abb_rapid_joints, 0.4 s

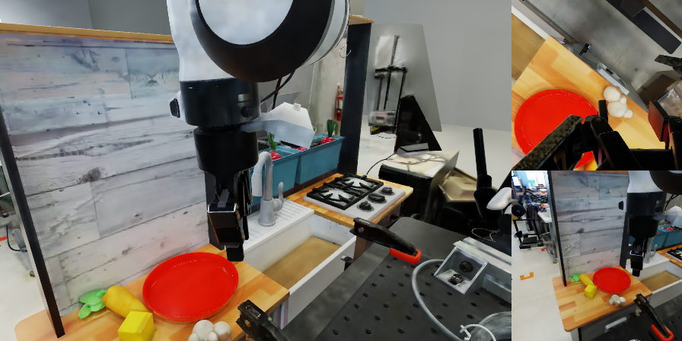R joints 2 18 8 -144 -17 158 -16, 434 84 187, -4 -7 -100, -66 75 -2, 44. Camera 167 304 416, 68 -65 -34, -69 -73 0
MoveAbsJ [1.7,18.3,8.0,-144.0,-16.9,157.7,-15.6], vmax, fine, tool0;
g_MoveTo 44.2;

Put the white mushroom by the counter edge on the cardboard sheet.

MoveAbsJ [1.6,30.1,6.2,-138.8,-23.0,166.2,-21.4], vmax, fine, tool0;
g_MoveTo 44.7;
